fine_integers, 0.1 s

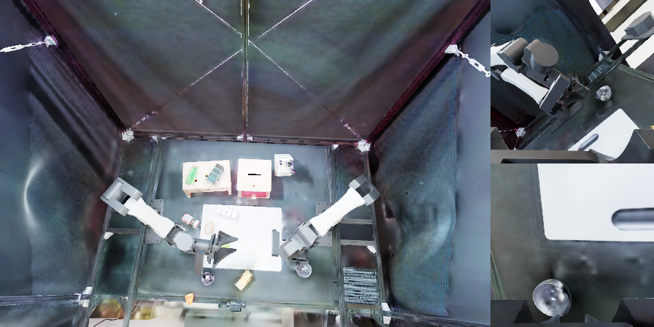R -154 -266 75, -23 6 -97, 97 -7 -23, 31. L -119 13 163, -12 -99 -5, -71 12 -69, 47. Camera -277 -31 1345, 39 1 -92, 2 -100 0
-15395,-26622,7545,-21560,-19896,1914,3061,-11900,1301,16259,6434,-18014,16264,4729

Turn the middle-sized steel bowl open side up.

-15537,-27363,7833,-21183,-20522,2638,3201,-11910,1298,16257,6426,-18015,16258,4874
